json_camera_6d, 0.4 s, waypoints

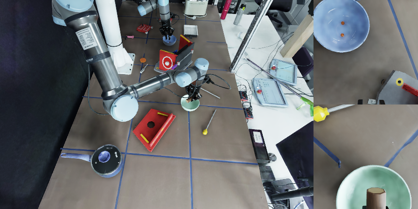R 237 -42 1156, -2 58 82, 60 66 -45, 26. L 96 -571 1440, 17 60 78, 88 27 -39, 26. Camera 1024, 1 -57 -82
{"right": {"position": [0.237, -0.042, 1.156], "rotation": [0.796, -0.484, 0.363, 0.605, 0.659, -0.447], "gripper": 0.026}, "left": {"position": [0.096, -0.571, 1.440], "rotation": [0.448, -0.754, 0.481, 0.878, 0.270, -0.394], "gripper": 0.026}}

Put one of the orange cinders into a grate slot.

{"right": {"position": [0.237, -0.042, 1.156], "rotation": [0.796, -0.485, 0.363, 0.605, 0.659, -0.447], "gripper": 0.000}, "left": {"position": [0.114, -0.659, 1.587], "rotation": [0.113, -0.650, 0.751, 0.993, 0.095, -0.067], "gripper": 0.026}}
